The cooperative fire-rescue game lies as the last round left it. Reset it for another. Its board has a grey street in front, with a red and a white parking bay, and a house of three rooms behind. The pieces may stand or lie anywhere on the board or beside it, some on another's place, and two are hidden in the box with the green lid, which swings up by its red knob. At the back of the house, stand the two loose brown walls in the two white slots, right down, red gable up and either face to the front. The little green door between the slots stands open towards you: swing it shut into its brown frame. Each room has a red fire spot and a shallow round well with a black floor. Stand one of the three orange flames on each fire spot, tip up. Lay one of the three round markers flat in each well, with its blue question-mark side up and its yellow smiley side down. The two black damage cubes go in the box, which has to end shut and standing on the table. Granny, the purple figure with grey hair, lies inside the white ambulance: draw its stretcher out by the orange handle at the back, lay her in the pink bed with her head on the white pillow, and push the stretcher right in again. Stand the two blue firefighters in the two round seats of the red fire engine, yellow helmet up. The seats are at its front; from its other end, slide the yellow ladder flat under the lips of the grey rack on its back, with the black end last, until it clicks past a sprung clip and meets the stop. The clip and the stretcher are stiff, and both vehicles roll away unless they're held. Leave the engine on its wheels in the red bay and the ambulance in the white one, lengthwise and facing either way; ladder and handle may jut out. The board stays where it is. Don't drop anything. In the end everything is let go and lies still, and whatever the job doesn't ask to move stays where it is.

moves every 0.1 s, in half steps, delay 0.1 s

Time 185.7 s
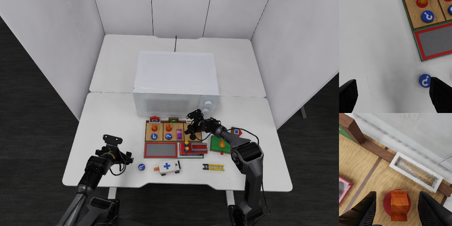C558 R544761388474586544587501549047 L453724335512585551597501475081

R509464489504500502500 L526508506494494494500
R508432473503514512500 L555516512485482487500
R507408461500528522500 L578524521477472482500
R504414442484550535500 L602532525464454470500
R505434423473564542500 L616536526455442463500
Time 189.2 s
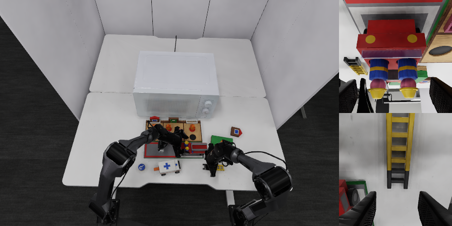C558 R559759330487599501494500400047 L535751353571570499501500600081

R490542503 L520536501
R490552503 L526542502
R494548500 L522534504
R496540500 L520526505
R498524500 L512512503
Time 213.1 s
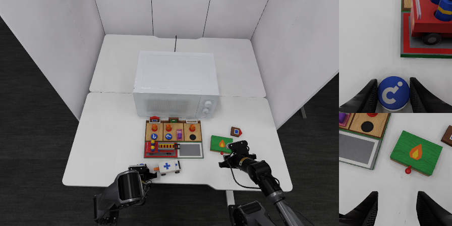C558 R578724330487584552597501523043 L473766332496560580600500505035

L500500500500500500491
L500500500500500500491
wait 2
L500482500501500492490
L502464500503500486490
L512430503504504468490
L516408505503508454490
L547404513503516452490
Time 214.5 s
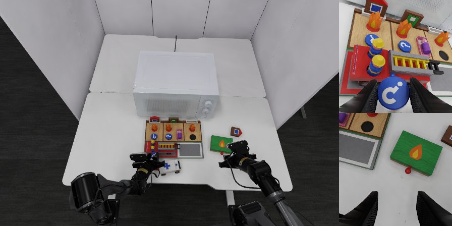C558 R578724330487584552597501523043 L497743343533553578592462487035

L637500573503550520490
L635506573508552526490
L630510577512552527490
L628512579514552529490
L622514580516548529490
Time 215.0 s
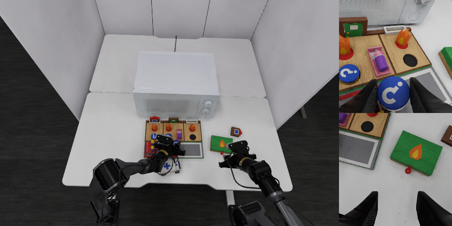C558 R578724330487584552597501523043 L525745360549556567586477455035

L618514576520546529490
L599530563518540527490
L580542551514536527490
L548556531506526524490
L527562516502518522490
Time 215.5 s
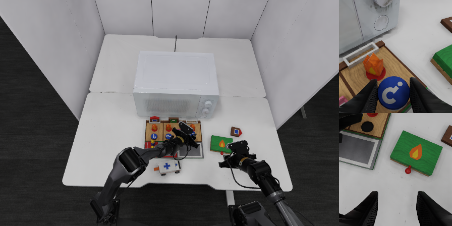C558 R578724330487584552597501523043 L544753374557559558573496432035

L512554505499510516490
L508540501499506510490
L504518500498504504490
L504502500
L504492502
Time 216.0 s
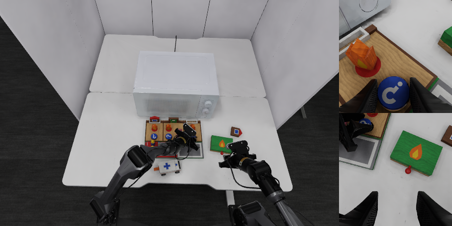C558 R578724330487584552597501523043 L545763374555564555570501429035

L504490502
L504490502
L502494500
L500494500
L500494500
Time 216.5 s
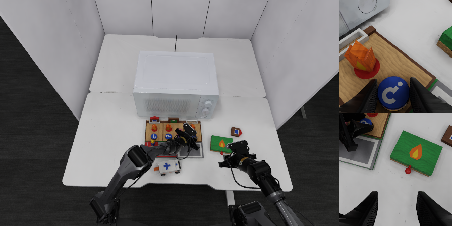C558 R578724330487584552597501523043 L546762374555564554570501428035

L500494500
L502494500
L502494502
L500496502
L500496500
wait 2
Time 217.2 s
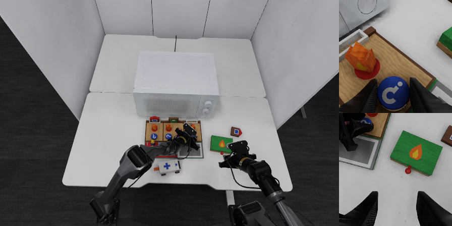C558 R578724330487584552597501523043 L546761374555563554570501428035

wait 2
L500506500
L500510500
L500514498
L498516498
L498520498
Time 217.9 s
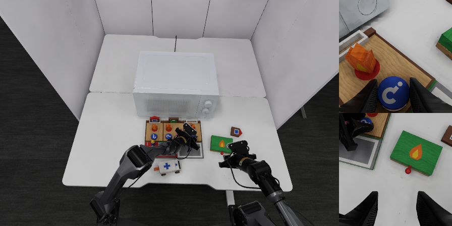C558 R578724330487584552597501523043 L546761374555563554570501428035

L498522498
L500522498502500498490
L500520498504500496490
L500516498
L500514496
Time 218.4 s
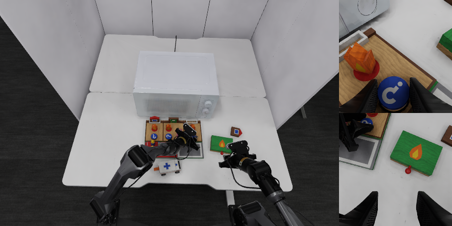C558 R578724330487584552597501523043 L546762375557561556570501428035

L498514496
L498516496
L498516494
L498514496
L500508496
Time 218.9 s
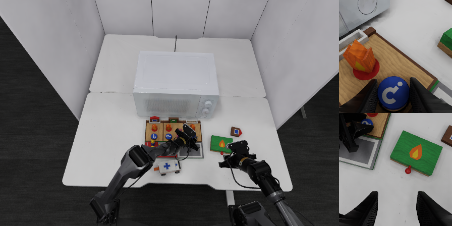C558 R578724330487584552597501523043 L546764375557561556570501428035

hold
hold
hold
R500500500500500500530 L498502500500500500517
R500500500500500500530 L498502500500500500517
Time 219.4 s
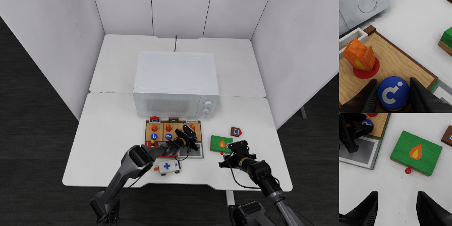C558 R578724330487584552597501523057 L546764375557561556570501428040

R500500500500500500516 L500502500500500500510
hold
hold
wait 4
R509506511492510501500 L493486492
R518512523486520503500 L487472485
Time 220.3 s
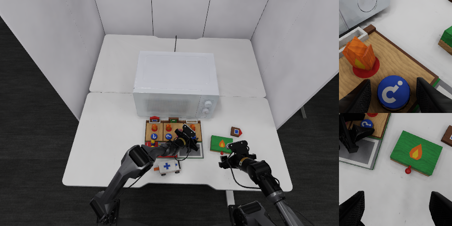C558 R578724330487584553597501523073 L546764374557561556570501428050

R533522542475540510500 L464448472
R544534551465556514500 L447424464
R548538557461568523500 L415422454500494500500
R550540557460574527500 L388432450496490502500
R550538555462578529500 L366444449496488504500
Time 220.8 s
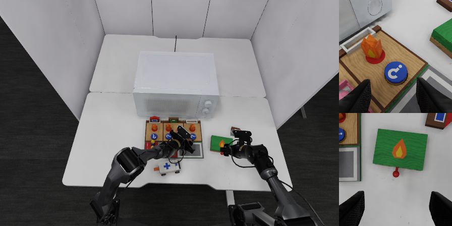C558 R587730342494593536598512483073 L533752366555562556571501429050

R548538553464580531500 L360448450496486502500
R546538551466580532500 L360450450496484502500
R544536551468580532500 L362452447494482502500
R542536551470582534500 L362454445486482507500
R542534551470582534500 L360456444481480511500
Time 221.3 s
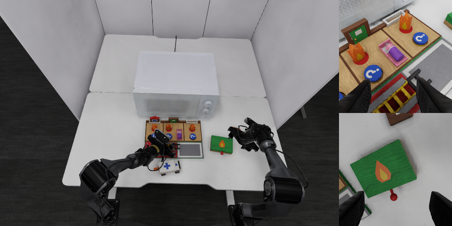C558 R597738356489597520568521430073 L504741355547565560578500438050

R544536553470582534500 L358460442473478516500
R544536555472582534500 L357462438469476518500
R546538557472580536500 L357466438469470518500
R548538561472580536500 L357468436469470520500
R546538561476572534500 L372472441473470516500
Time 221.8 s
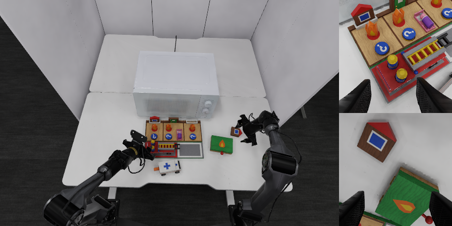C558 R607747371476596514513517402073 L475731344530579554588499453050

R544536559478564532500 L386470446479470512500
R531538548482550525500 L409470458486472507500
R523540537482540523500 L423470465492476507500
R507536520485524517500 L442476474496480504500
R496532506487512513500 L454480479500484502500
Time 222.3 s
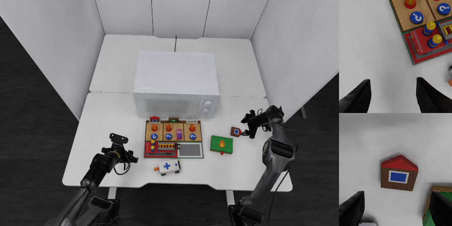C558 R615756382466593514475505403073 L457726336515585550596500471050

R492518497491504509500 L473486488500490500500
R493504492492500505500 L485490493
R493498492494500504500 L494494494
R493494492 L498494496
R493496490 L498494496
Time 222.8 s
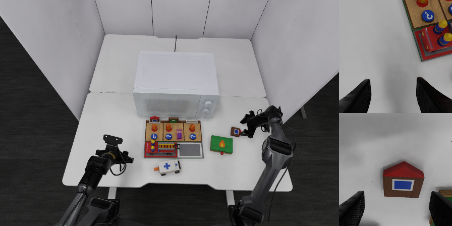C558 R615759383465593512473502404073 L453725335513585551597500476050

R493496490 L498494496
R495498492 L500494498
R498498496 L500496500
hold
hold
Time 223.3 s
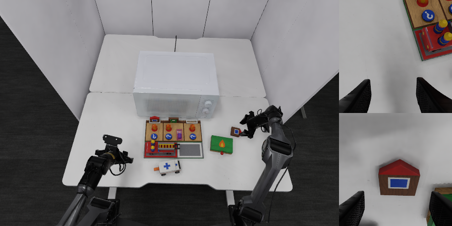C558 R614758382463592510474500404073 L453724335512585551597501475050

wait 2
R498514500
R494528500502502500500
R490544501
R488556503
R490552505
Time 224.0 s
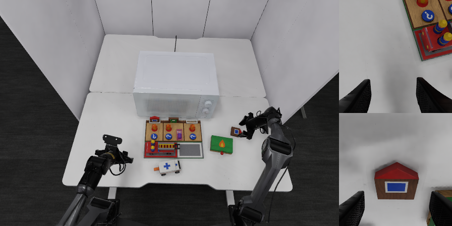C558 R613763382462592510472499404073 L453724335512585551597501475050

R490544505
R492526503
R494514502
R496508500
R498506500
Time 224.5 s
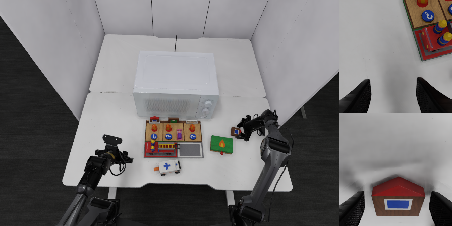C558 R612768382463592511471500404073 L453724335512585551597501475050

R498506500
R498506500
R498506500
hold
hold
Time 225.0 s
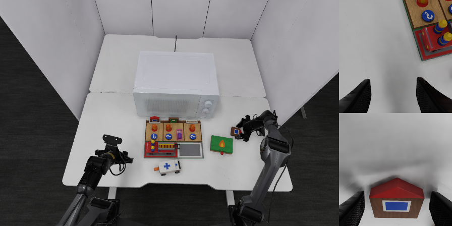C558 R612769382463592511472500404073 L453724335512585551597501475050

hold
hold
hold
hold
R500498500500500500471
R500498500500500500471
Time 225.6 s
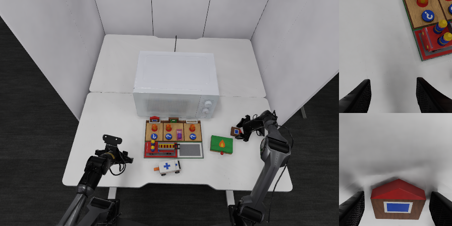C558 R612769382463592511472501404060 L453724335512585551597501475050

R500498500500500500484
R500498500500500500489
R500500500500500500489
R500498500500500500489
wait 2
R498482500502500500490
R498464500506500498490
R484432495521492490490
R469408490537482483490
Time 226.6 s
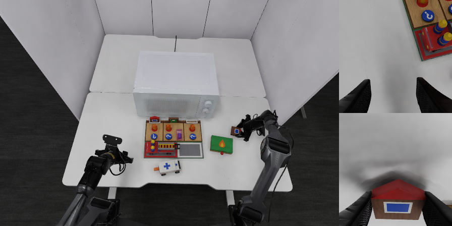C558 R611765381464592513473503404055 L453724335512585551597501475050

R443400482554466474490
R427400481566456467490
R421414481569450459490
R425422485569448455490
R424444499565446449490
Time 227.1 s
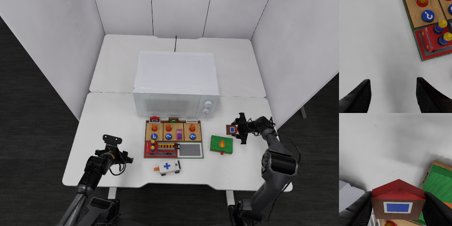C558 R595746375475587542508545411055 L453724335512585551597501475050

R421460512561446448490
R413474524556444444490
R412480530554444442490
R410484534554446438490
R410484536554448436490
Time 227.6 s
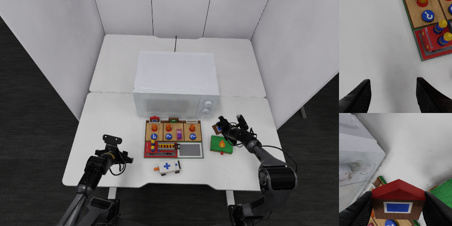C558 R575742378483575564559560446055 L453724335512585551597501475050

R411490546551452430490
R414498554549458424490
R416506566547466421490
R415502580549472420490
R420500584545478429490
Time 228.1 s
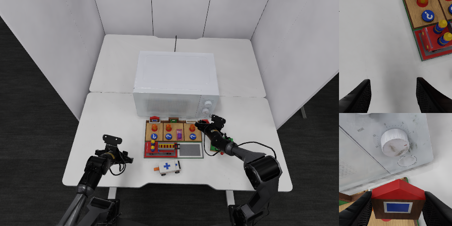C558 R555744387491558581594531488055 L453724335512585551597501475050

R425502579542486435490
R448518558531492450490
R469532540519496459490
R490532525510500475490
R499526518505502486490
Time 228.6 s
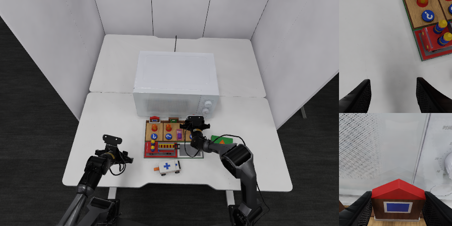C558 R544752397501546589600497500055 L453724335512585551597501475050

R501508514506502494490
R501496514506502498490
R501494510
R501492510
R501492508
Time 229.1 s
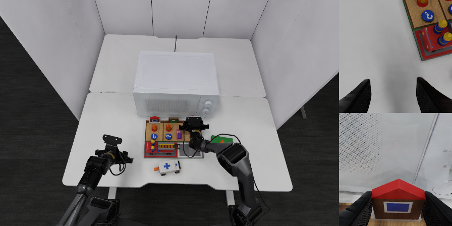C558 R544754398503546589600495500055 L453724335512585551597501475050

R501492508
R501494508
R500494506
R500494504
R500494502
hold
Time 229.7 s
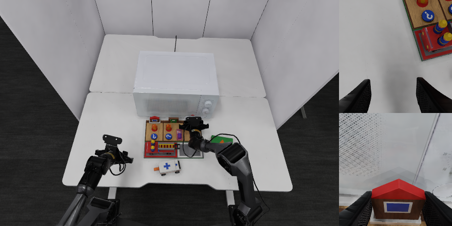C558 R544754399503545589600494499055 L453724335512585551597501475050

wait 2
R498500502
R498500502502498498490
R498504502
R498510500
R498516498
R500516496
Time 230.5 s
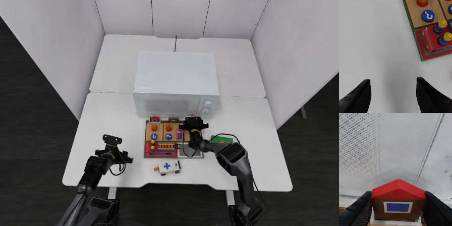C558 R544754399503544590600493500055 L453724335512585551597501475050

R500518494
R499520492500500504490
R501518492
R503520490
R505520492498502504490
